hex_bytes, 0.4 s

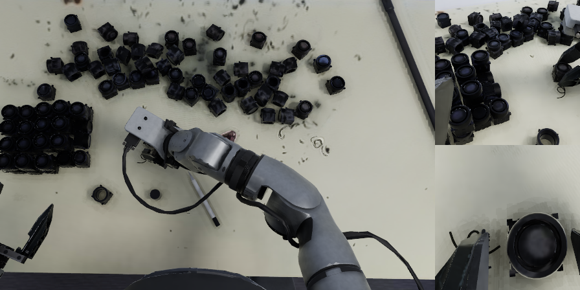R -129 714 186, -54 79 28, 48 2 88, 47. L -285 544 53, 35 26 90, 93 -1 -36, 80. Camera 731, 0 97 24, 100 0 0

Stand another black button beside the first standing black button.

85B7E476580080080067E800800800800800800000
